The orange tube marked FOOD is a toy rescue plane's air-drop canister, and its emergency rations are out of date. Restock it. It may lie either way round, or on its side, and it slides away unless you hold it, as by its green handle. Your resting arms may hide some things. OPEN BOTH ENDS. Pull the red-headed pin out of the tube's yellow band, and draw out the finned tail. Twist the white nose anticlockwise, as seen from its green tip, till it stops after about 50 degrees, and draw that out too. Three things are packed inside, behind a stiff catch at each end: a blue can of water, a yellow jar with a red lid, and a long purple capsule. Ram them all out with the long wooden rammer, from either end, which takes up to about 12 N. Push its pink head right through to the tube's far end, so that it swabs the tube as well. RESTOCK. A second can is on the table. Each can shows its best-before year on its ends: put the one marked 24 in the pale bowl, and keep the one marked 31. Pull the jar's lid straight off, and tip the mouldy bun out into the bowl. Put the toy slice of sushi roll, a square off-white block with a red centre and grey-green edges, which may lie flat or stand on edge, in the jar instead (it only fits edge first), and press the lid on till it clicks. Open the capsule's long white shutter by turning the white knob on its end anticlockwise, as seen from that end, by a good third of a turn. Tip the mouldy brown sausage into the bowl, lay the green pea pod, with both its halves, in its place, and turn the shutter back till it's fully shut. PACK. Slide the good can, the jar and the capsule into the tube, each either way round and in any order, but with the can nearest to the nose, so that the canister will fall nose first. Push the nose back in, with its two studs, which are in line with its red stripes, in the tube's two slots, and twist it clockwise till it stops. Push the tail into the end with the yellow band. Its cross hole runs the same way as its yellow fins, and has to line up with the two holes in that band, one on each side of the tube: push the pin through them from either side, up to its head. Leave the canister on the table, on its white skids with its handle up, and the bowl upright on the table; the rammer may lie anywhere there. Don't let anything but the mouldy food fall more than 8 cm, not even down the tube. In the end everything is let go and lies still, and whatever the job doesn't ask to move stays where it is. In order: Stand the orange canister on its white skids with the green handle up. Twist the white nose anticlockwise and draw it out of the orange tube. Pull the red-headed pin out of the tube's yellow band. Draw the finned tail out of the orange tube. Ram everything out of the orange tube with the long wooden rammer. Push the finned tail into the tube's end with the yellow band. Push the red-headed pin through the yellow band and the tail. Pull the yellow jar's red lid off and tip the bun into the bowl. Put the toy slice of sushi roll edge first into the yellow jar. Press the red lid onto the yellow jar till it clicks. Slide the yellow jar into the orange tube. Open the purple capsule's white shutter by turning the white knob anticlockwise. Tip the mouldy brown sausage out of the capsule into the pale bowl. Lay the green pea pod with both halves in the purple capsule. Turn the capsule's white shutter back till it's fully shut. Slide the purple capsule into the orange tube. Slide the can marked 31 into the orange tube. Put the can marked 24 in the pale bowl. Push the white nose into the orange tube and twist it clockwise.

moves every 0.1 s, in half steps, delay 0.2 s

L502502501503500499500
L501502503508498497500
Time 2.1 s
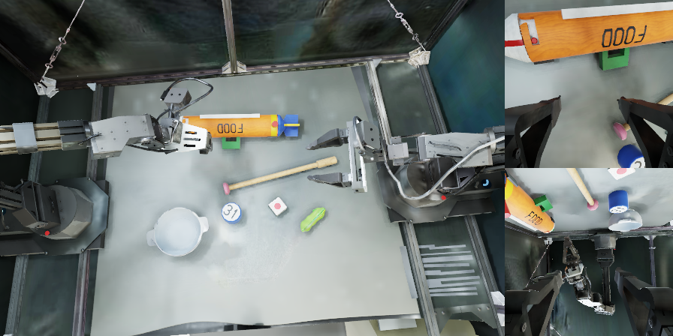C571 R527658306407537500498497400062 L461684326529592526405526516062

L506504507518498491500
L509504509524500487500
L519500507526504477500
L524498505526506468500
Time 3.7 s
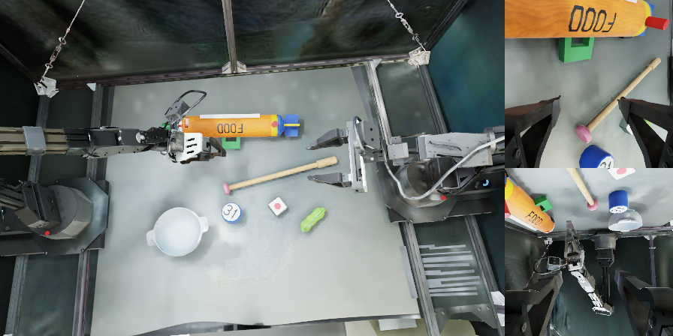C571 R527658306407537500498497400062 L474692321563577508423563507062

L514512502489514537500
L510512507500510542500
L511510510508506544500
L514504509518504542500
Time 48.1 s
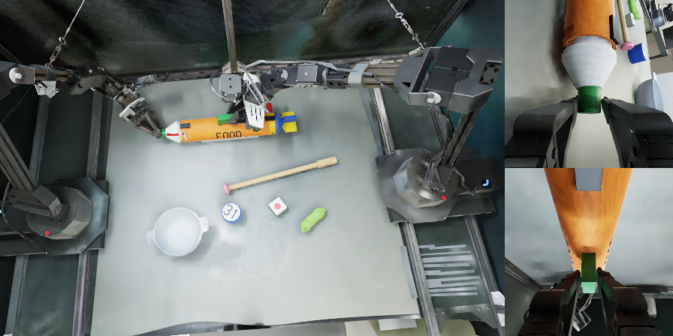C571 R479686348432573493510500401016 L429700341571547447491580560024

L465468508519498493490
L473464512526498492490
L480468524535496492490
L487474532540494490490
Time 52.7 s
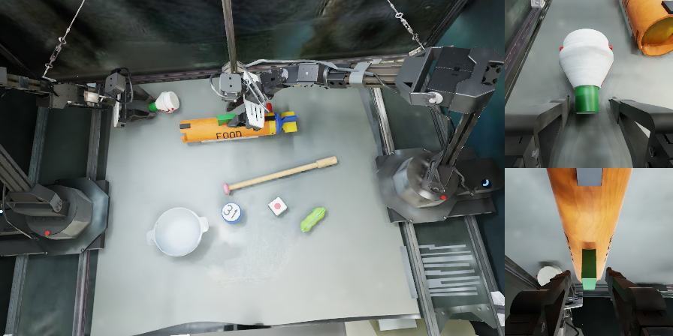C571 R479685348431572493510500401043 L422705368586551509489500599045

R502510501
R502510501
R502510501
R502510501
R502510501
R501508503 L499498502
R512500503 L489490499
R518492504 L482484501
R531476504501498498500 L472464498
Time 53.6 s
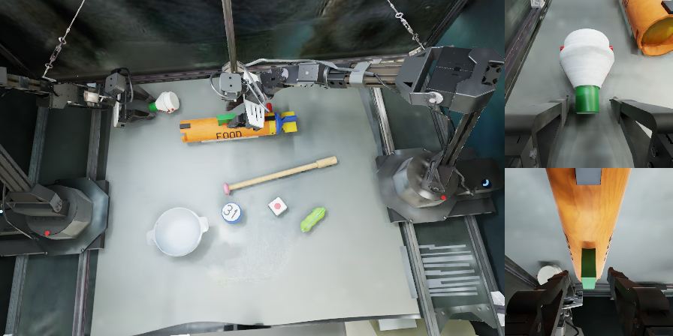C571 R479685348431572493510500401044 L422705368585551509490500599045

R542466504502496496500 L466452493499500502500
R547466504505488494500 L484438482498500508500
R548470505508482493500 L503430475499500513500
R540486503509478491500 L534436469499502513500
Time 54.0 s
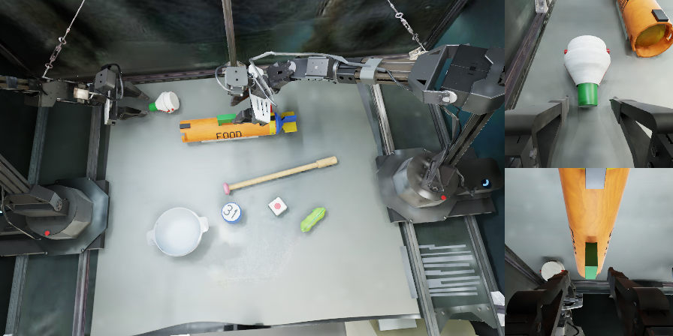C571 R484679349432573492514502401044 L417698367585552509489500599045

R531496504510476489500 L555446466499502513500
R524502505510476487500 L566452467500502513500
R512498503508482493500 L545470479500502509500
R511500505508484493500 L549478481500502509500
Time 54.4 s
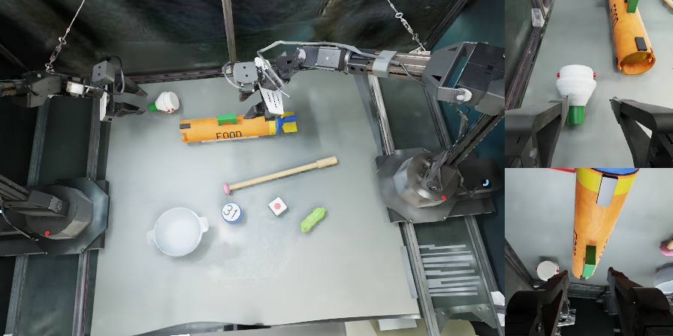C571 R491676350438577487527506404044 L424687362580559509489500599045

R513502506510480493500 L557478482498498508500
R513502510510476492500 L574472473500500509500
R509504509508482493500 L561478478501502507500
R509508509507482490500 L561480482501500507500
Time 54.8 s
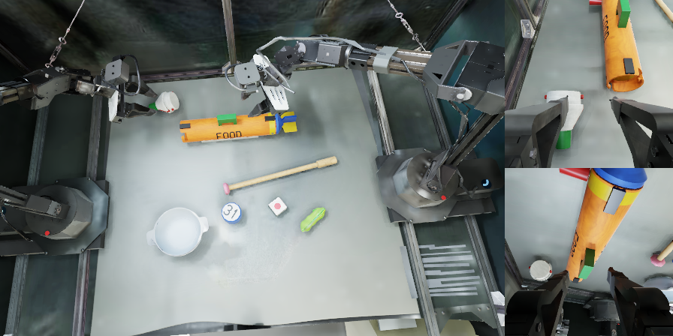C571 R493675351442580484539510408044 L434683358577563508489501599045

R512516508510480489500 L567478489500498509500
R514516509510476489500 L582474485500500509500
R512514508506482492500 L567476489504502506500
R511516510507482490500 L568482492505502504500
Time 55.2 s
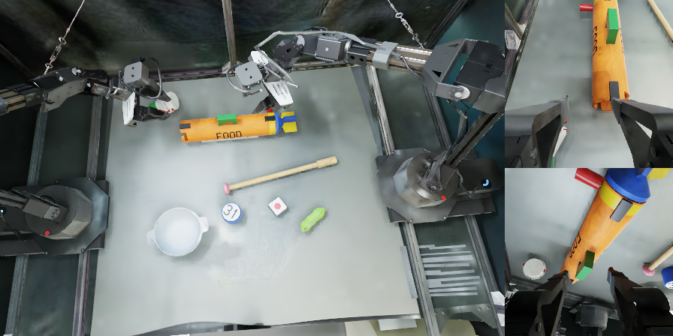C571 R495674352448583483550514415044 L445680353573568507488503599045

R512518512508480488500 L573484494504500506500
R513518510508478488500 L586488491503500508500
R509518509507482490500 L572490492504502506500
R513520510508480488500 L572500496505500504500
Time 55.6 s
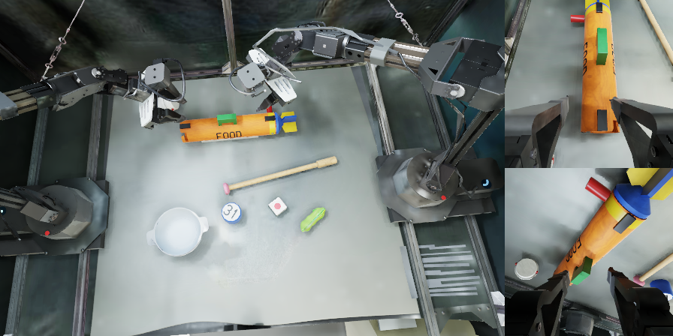C571 R497675354454587481562516423044 L458678349570571506489502599045

R514520513510474487500 L577510500503498503500
R513518510510476489500 L571510500
R516522514510472487500 L566518500504500502500
R517524515514466484500 L564528505
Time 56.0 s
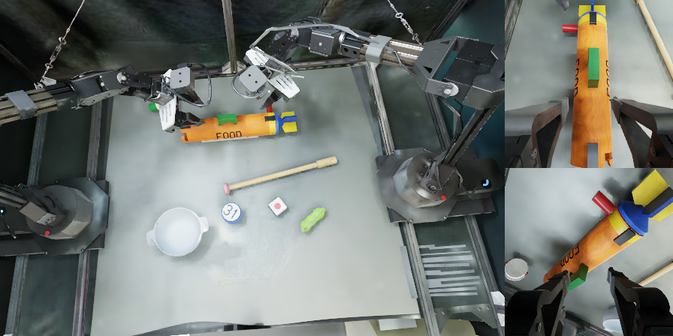C571 R499676355461590481572517433044 L467680348568573506489502599045

R521528516516462481500 L556530508
R518528517517462482500 L546526506
R519530516517460482500 L533516509
R516530512517460483500 L525506507
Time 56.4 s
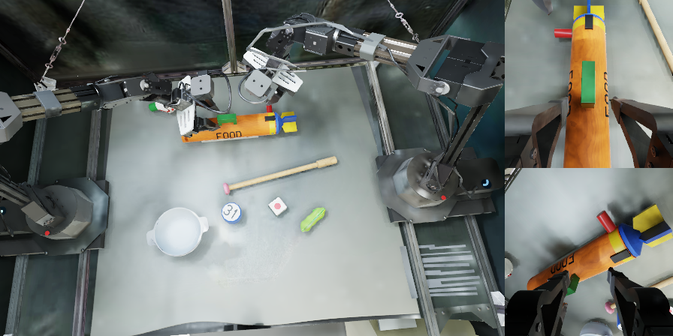C571 R502678359472595484586517451044 L475686348567574506489501599045

R514532509515460483500 L519498507
R514534509516460481500 L515496505
R514536509517458482500 L514494504
R513536506517458482500 L513494506
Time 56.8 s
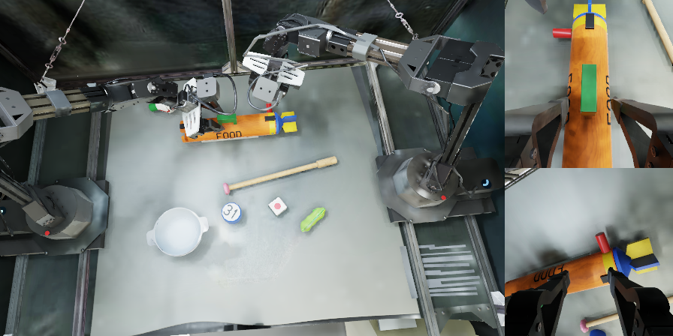C571 R506681363485598490597512478044 L476688348567574507488502599045

R509540504515462483500 L513494506
R509544504515464483500 L513494506
R506552501511472485500 L513492506
R505558498508478488500 L513492506
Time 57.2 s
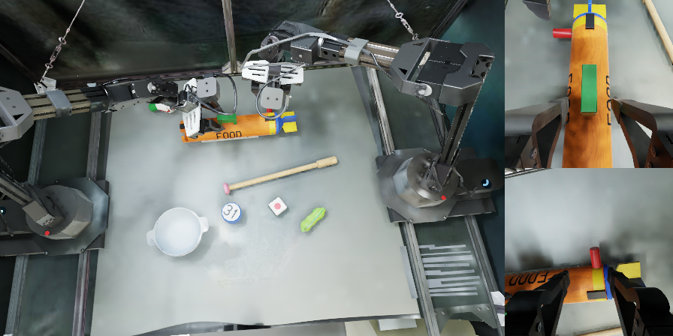C571 R508685364494600497600506499044 L476688348567574507488502599045

R505552494504486491500 L513494506
R508550493502492492500 L513494506
R506546492499494493500 L511494505
R507546490497496492500 L513492506
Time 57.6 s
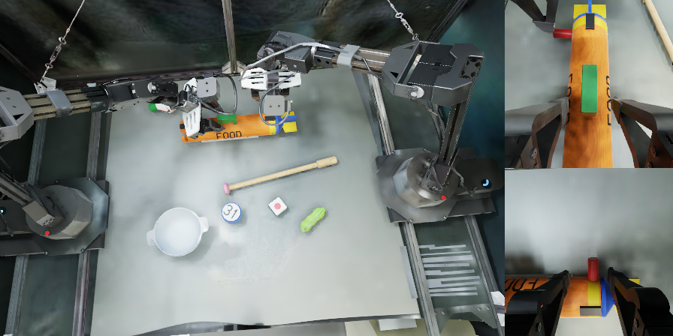C571 R507691366496600501600504507044 L477688348567574507488502599045

R507542490498496495500 L513492506
R507536490498496495500 L513492506
R507536490498496495500 L512494503
R508538488497498492500 L512494503
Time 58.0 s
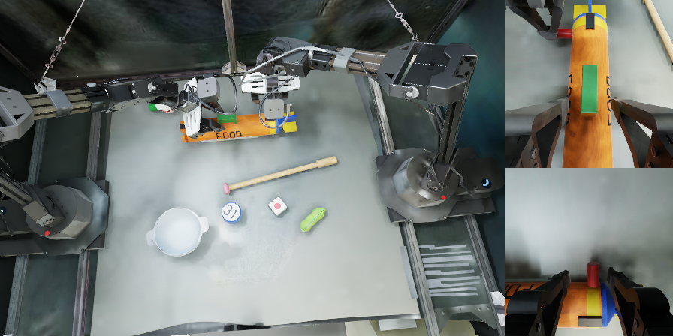C571 R507694366496600502600504508044 L477688348567574507488502599045

R508538488498498495500 L509494504
R508532488498496495500 L509494504
R508528488498496495500 L509494504
R508524488497496492500 L507496503
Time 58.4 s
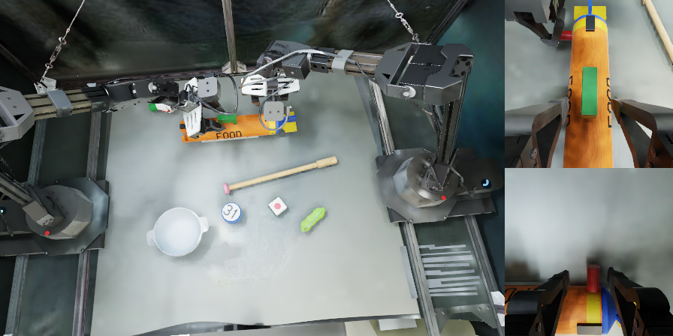C571 R507697366496600502600504508044 L477687348568573507489501599045

R508522488497496492500 L507496503
R505520489498498495500 L507496503
R504516491 L507496503
R505516489498496495500 L507496503
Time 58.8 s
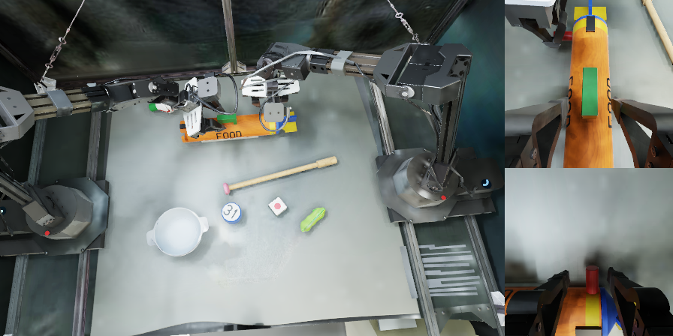C571 R508698366497600501600503508044 L477687349568573507489501599045

R505516489498496495500 L507496503
R505516489498496495500 L507496503
R505516489498496495500 L507496503
R505516489 L506496501
R505516489
R505516489
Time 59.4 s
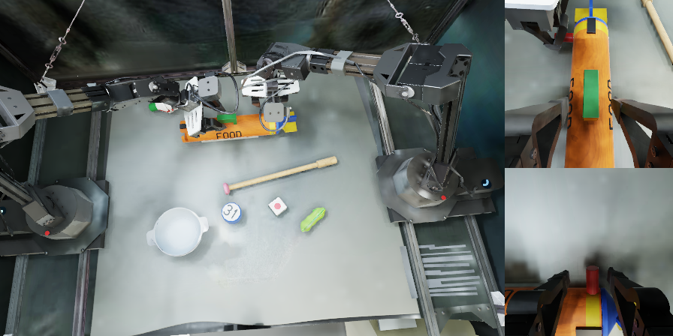C571 R507698366497600501600503508044 L478687349568573508489500599045

R504516491
R504510495
R505506498
R505506498
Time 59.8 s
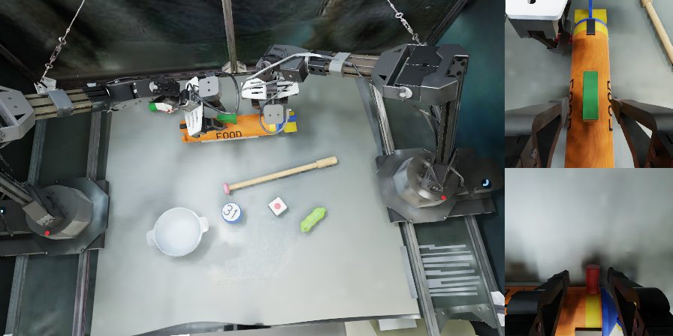C571 R508699365498600501600502510044 L478687349568573508489500599045

R504506500
R504504500
R504504500
R504504500
R504504500
R504504500
R502504501
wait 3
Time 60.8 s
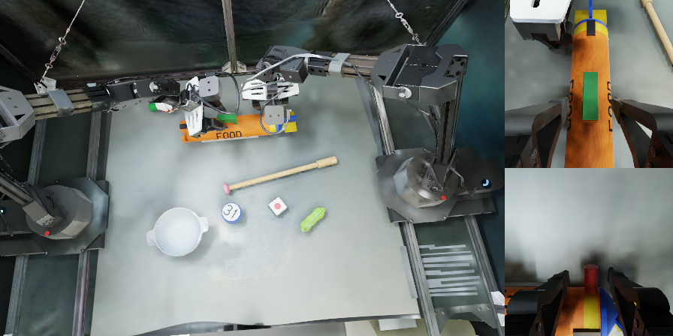C571 R508700364499600500600501510044 L478687349568573508489500599045

hold
R500500500500502500460 L500500500500500500460
R499498502500502500460 L498500499500500500460
R500498500500500500471 L498502499500500500468
R498498499499500502486 L499502502500500500484
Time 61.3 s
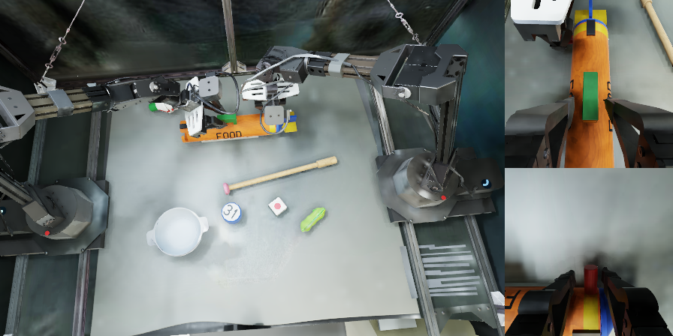C571 R508700364500600500600500510016 L478687349568573507489500599016

R498498499499502502486 L498500504500500500484
R498498499499502502486 L498500504500500500485
hold
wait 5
R497498503
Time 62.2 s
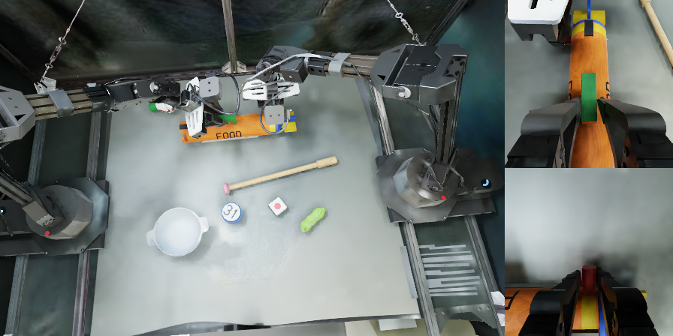C571 R508700365499600499600501509016 L478687348568573507489501599016

R497498507
R496498522
R494498537
R491498558
R492498574 L502500496
R496498580 L504500491
R500500586504506500490 L508500484
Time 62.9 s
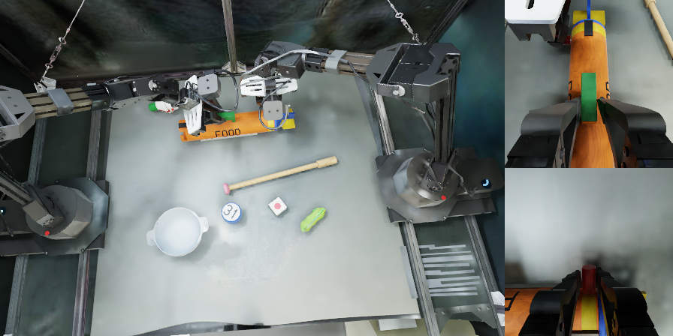C571 R506700369500600498599501512016 L477687351568573509486500599016

R503496588506506501490 L513500477499506502490
R508492583506506501490 L514500475499508502490
R515474577506502501490 L514500474500508500490
R524458573506498501490 L513500471500508500490
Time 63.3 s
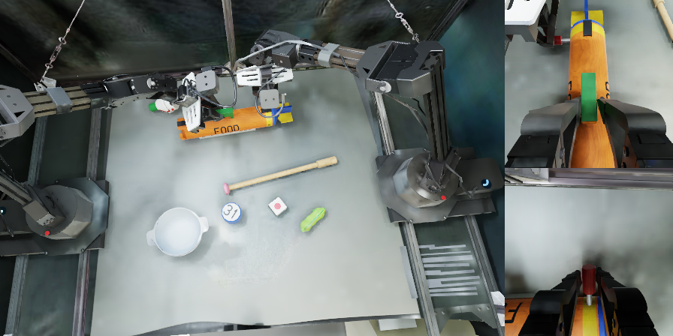C571 R504700376500600498599501514016 L476687353567573511484500599016

R541444563508488502490 L514500469498508499490
R553438547511476501490 L509502476497506501490
R572452536513468501490 L503502484
R594474535513464500490 L498506486
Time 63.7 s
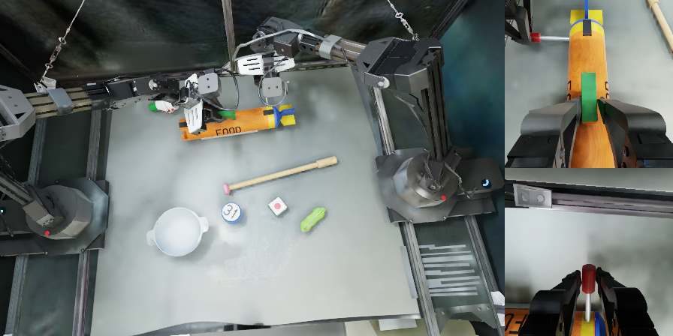C571 R506695381498600499598502522016 L479686351568572510487499599016

R600508540514468498490 L492510488
R601530545511476494483 L487510494
R595544546509482491481 L486508498
R583532545507490490479 L487506499
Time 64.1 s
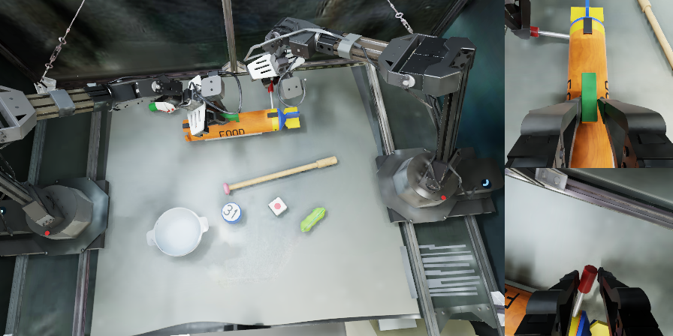C571 R511694379491600503590506543023 L480686349569572508490499599016

R567530540507494490477 L487504499
R565530541505498489477 L487504500
R565532541505498489477 L487504500
R565532541505500489490 L487504500
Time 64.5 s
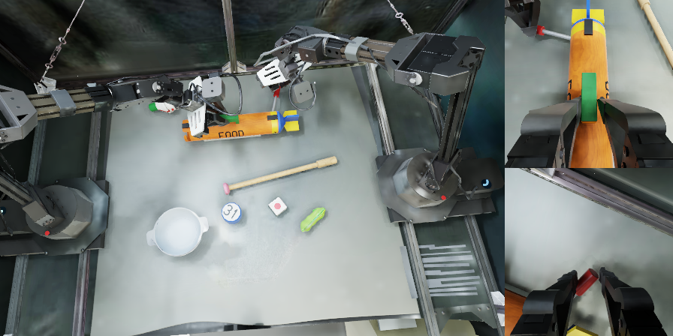C571 R515699379491599505587506549024 L480686348568573507491499600016

R564530543505500489490 L488504503
R566528544503502488490 L488502503
R566528544501502487490 L488502503
R567532542501504487490 L488502503
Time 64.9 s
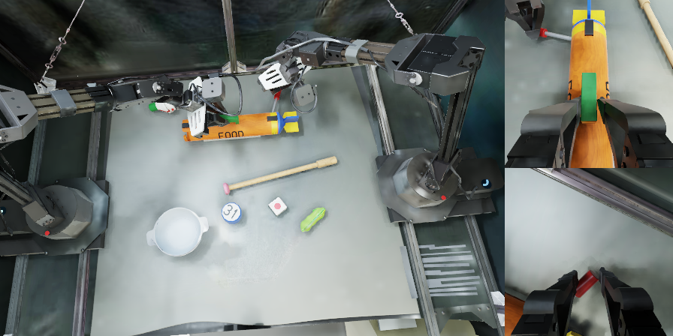C571 R515701379489599506585506552023 L480686348568573507491499600016

R567536542501504487490 L488502503
R567532542502504486490 L488502503
R568530543500506485490 L488502503
R567528540500506485490 L487502500
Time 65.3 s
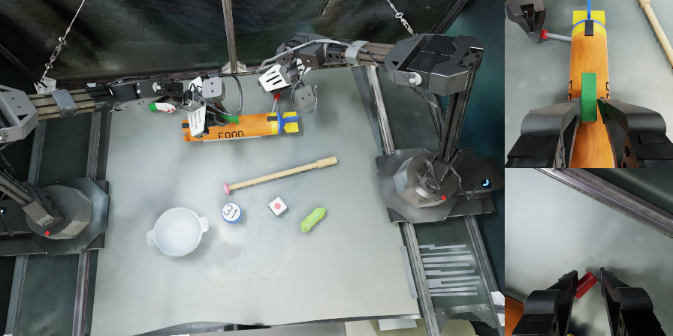C571 R514702379488599507585506553023 L480687348568573507491499600016

R567528540500506485490 L488502503
R567528540500506485490 L487502500
R567528540500506485490 L487502500
R567528540500506485490 L487502500
R567528540500506485490 L486502502
R567528540500506485490 L486502502
R567528540500506485490 L487502500
R569528541500506485490 L487502500
R569528541500506485490 L486502502
R569528541500506485490 L487502500
R569528541500506485490 L487502500
R567526540500506485490 L488502501
R567526540500506485490 L486502502
R569526541500506485490 L487502500
R570528539499506484490 L488502501
R570528539499506484490 L487502500
R569526541500506485490 L488502501
R569528541500506485490 L487502500
R568528538499506484490 L487502500
R567526540500506485490 L487502500
R500500500500500500490 L500500500500500500490
R500500500
R505502503
R508504502
R507502503
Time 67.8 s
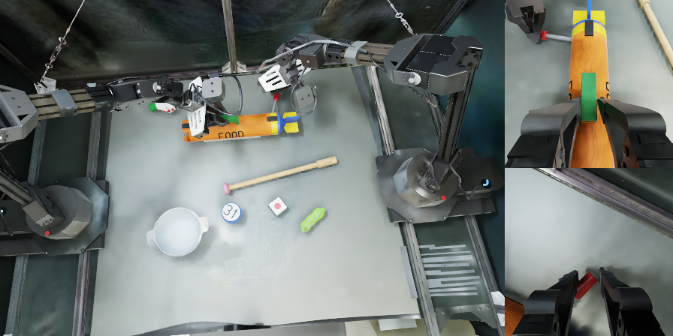C571 R514702380488599507585507552022 L480687348568573507491499600016

R507502503500504496490
R503500503498508495490
R499498502496518494490
R492496503495524491490
R488496501495528491490
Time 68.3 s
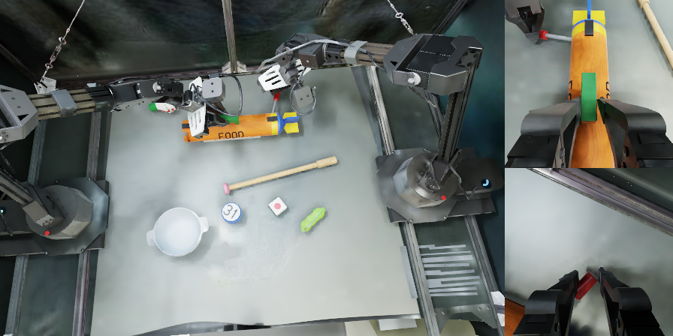C571 R514702380489599506588507547021 L480687348568573507491499600016

R485496500493528490490
R479494497493528492490
R478492496494528493490
R475490493494528493490
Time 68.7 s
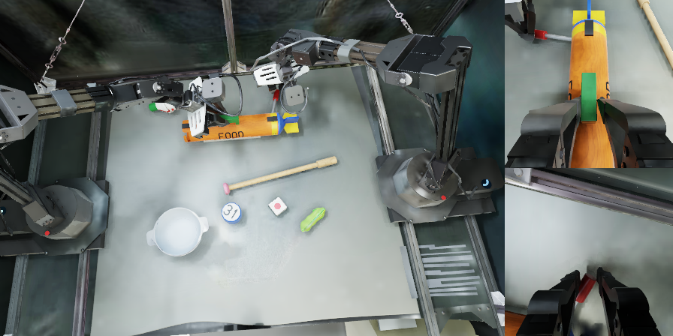C571 R514702381496600503596503528017 L480687348568573507491499600016

R474490490494526495490
R476492491495518496490
R476492489498512499490
R478496494
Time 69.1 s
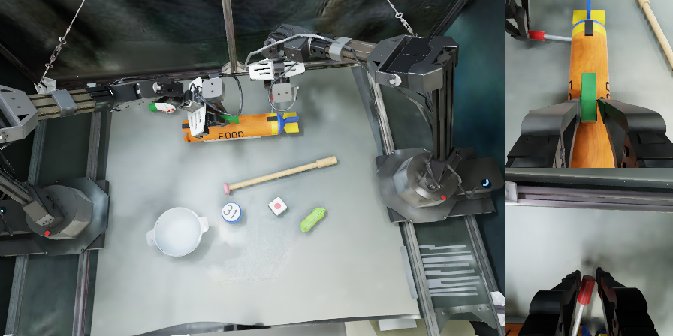C571 R513701381501600500599499511016 L480687348568573507491499600016

R478494501
R481496509
R483496512
R483496517
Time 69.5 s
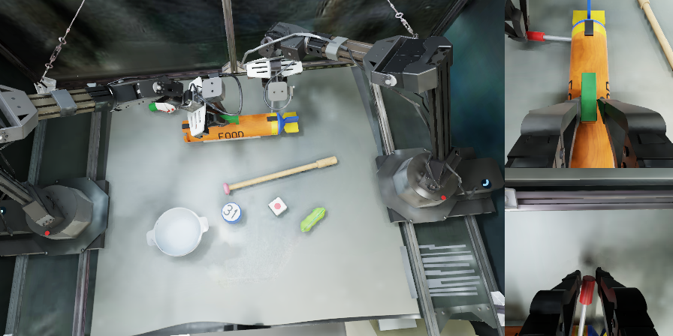C571 R512701382502600500600498509015 L480687348568573507490500600016

R487494514
R490494517 L503500497
R491494520
R491492524
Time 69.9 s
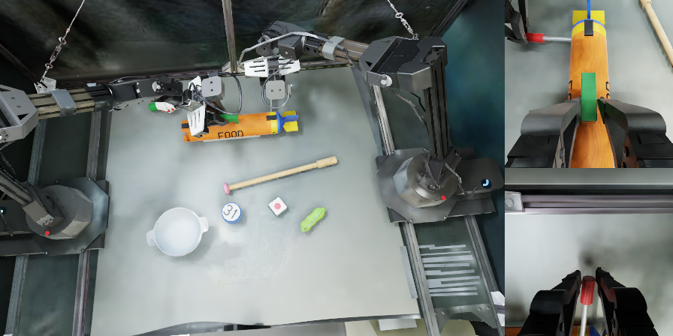C571 R510701383502600499599498510015 L480687349568573507490500599016

R493494521
R494492517
R497496512
R498496510
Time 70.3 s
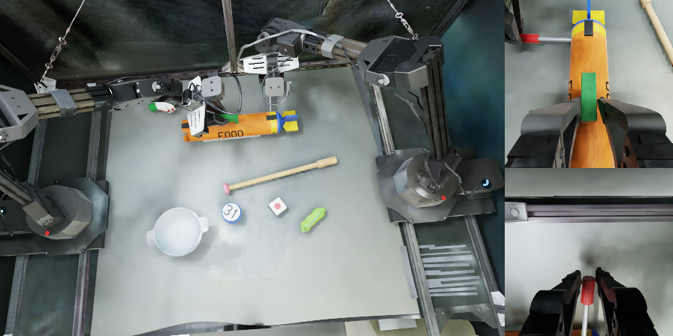C571 R509700385501600500600499509015 L480687349568573507490500599016

R497496507
R499496506
R497494507
R499494506
R498494508
R497494507
R499496506
R499496506
R499496506
R499496506
R498494508
R499496506
R498498504
R498498504
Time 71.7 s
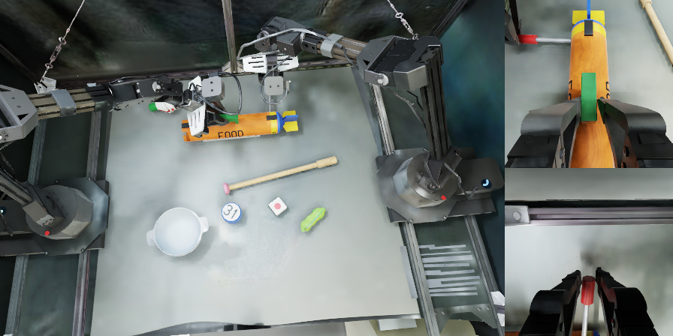C571 R509700386501600500600499509015 L480687349568573507490499599016

hold
hold
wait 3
R500500504
R501498507
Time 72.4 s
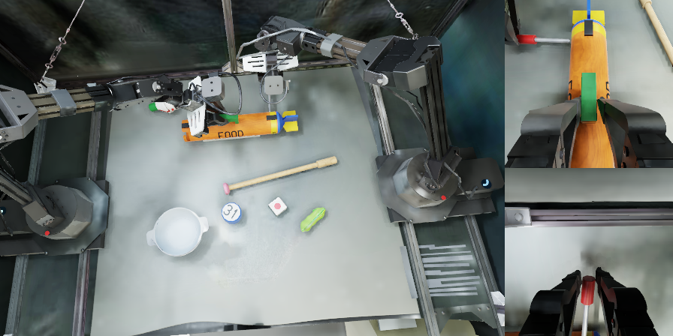C571 R509700386501600500600499509015 L480687349568573507490499599016

R500498509
R500500509
R507502508
R515502507
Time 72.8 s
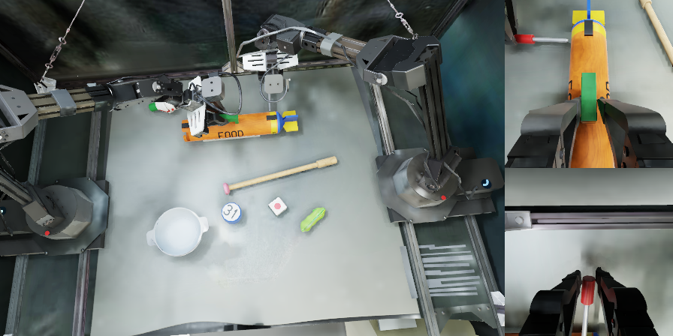C571 R509700387501600500600499509015 L480687349568573507490499599016

R526506506
R536506503
R540502503
R540496503502500501490
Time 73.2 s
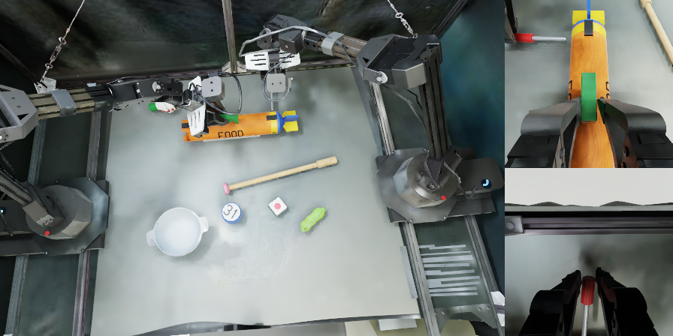C571 R512702388502600499600498509015 L480687349568573507490499599016

R539494502
R535496501
R526492501
R522496501
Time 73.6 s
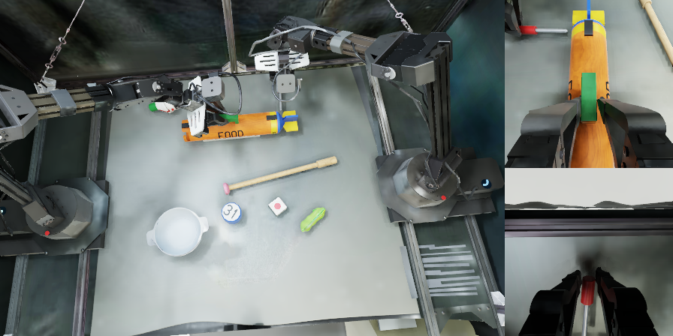C571 R519704389502600499600498509015 L480687349568573507490499599016

R518498499
R514500498
R510502498
R507502499
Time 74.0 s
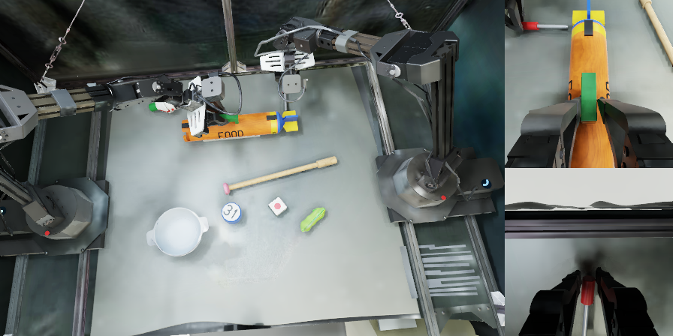C571 R522705389502600500600498509015 L480687349568573507490499599016

R504502495
R504504495
R504506495
R504506495
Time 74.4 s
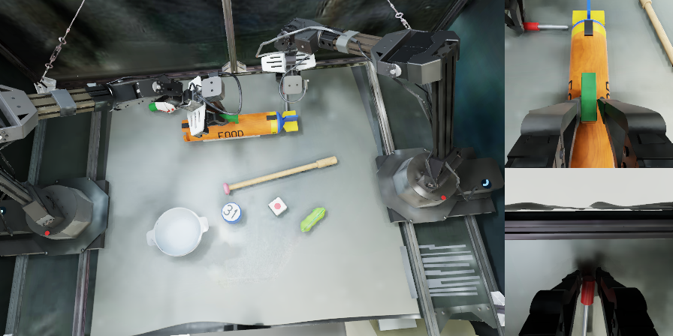C571 R522706390501600500600499509015 L480687349568573507490499600016

R505506494
R507506494
R507506494
R506504496
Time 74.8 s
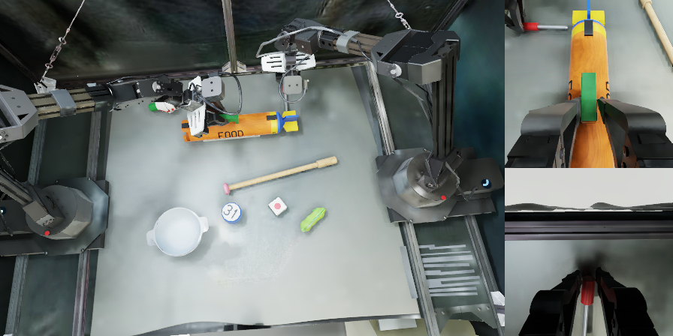C571 R522706390500600501600500509015 L480687349568573507490499600016

R504504495
R505504494
R504504495
R504504495
R504504495
R504504495
R504506495
R506506496
R503504497
R500500500
R500498500
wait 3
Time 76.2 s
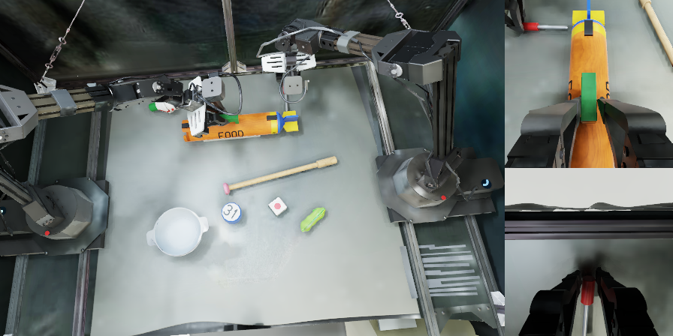C571 R522706390501600500600499509015 L480687349568573507490499600016

R497500503
R497500503
hold
hold
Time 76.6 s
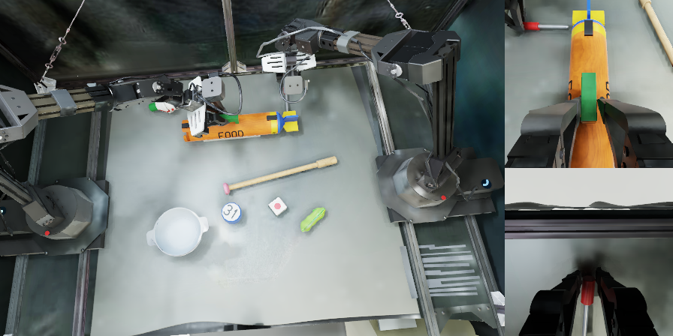C571 R522706389501600500600499509015 L480687349568573507490499600016

hold
R497500503
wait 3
R500500500502500501522
R500500500502500501522
